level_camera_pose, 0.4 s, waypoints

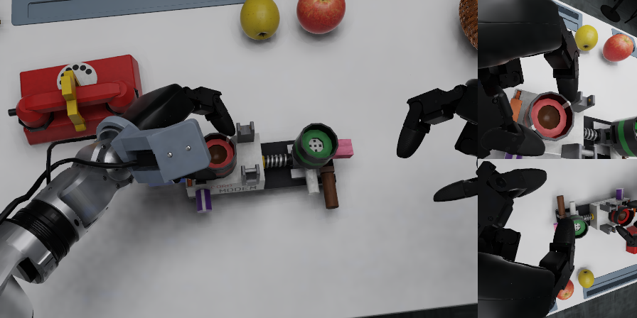R 186 558 188, -56 72 -42, -50 12 86, 45, tips 3 55 130, 1 109 124, -41 42 60. L -24 678 254, 67 69 -26, -38 2 -92, 48, tips 3 -56 120, -1 -118 127, -40 -49 61. Camera 776, 0 94 34, 100 0 0
R546640297444572458450512586045t500500500i500500500m500500500 L494669314567569474462502408048t500500500i500500500m500500500

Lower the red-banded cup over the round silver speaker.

R546640297444572458450512586050 L494669313567570474461502408065t499502500i500499500
